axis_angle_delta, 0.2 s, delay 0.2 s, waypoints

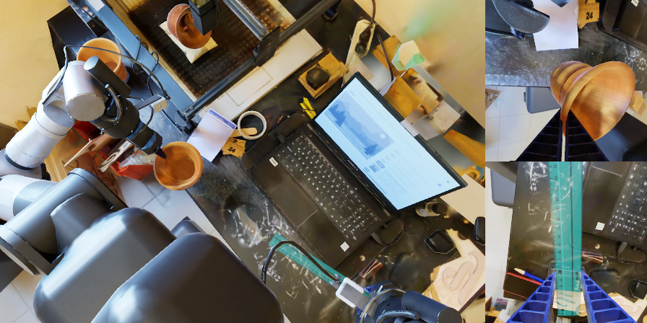R 241 -313 198, -2 10 -99, 98 17 0, 35. L 159 281 135, 8 -48 -87, 15 -86 49, 6. Camera 185 14 981, 12 12 -99, 68 -73 0

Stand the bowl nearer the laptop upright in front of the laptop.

right position: 0.0 0.0 0.0; gripper: 0.0
left position: 3.0 -5.0 -0.3; rotation: -0.85 -0.12 -0.51 4.6; gripper: 0.0
